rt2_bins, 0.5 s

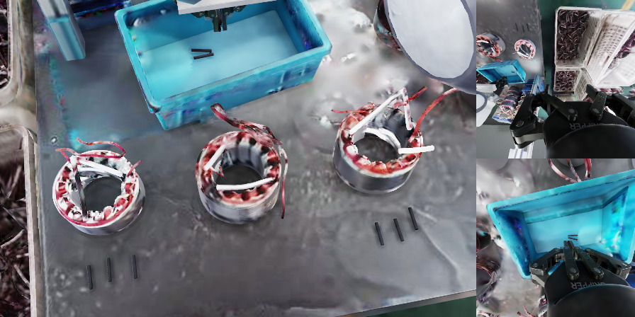R 614 -100 90, 1 0 -100, 9 100 0, 8. L 348 353 394, 47 0 -88, 2 100 1, 88. Camera -1 4 856, 44 -8 -89, -25 -97 -3

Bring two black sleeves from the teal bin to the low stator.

0 130 129 136 128 128 128 255 128 128 128 128 128 128 0
